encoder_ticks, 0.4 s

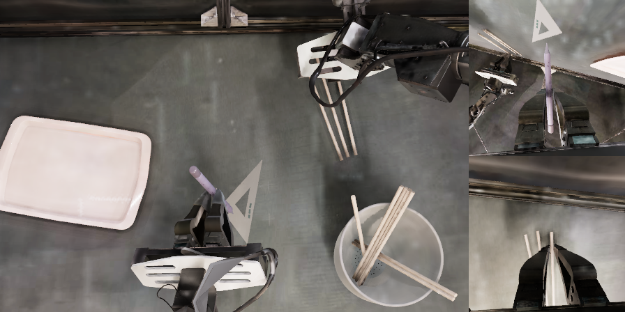R joints -43 20 19 -21 37 55, 342 -173 23, 34 4 -94, 14 -99 1, 3. L joints -9 28 11 66 73 34, 119 13 107, 86 -14 -50, -2 95 -30, 8. Camera -7 -13 703, 29 0 -96, -1 -100 0
1562,2276,2259,1806,2464,2677,3,1942,2367,2169,2796,2876,2431,8

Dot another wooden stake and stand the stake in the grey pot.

1697,2263,2237,1757,2559,2917,0,1945,2376,2160,2797,2874,2432,0
